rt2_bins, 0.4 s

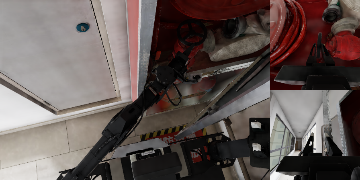R 39 -195 447, 23 57 79, 92 -39 0, 31. L 394 -256 167, 59 -79 17, 10 -13 -99, 14. Camera 51 46 862, 31 -7 -95, -23 -97 0

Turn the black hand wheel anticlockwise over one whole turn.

0 128 128 128 128 128 128 173 135 125 128 127 128 127 189
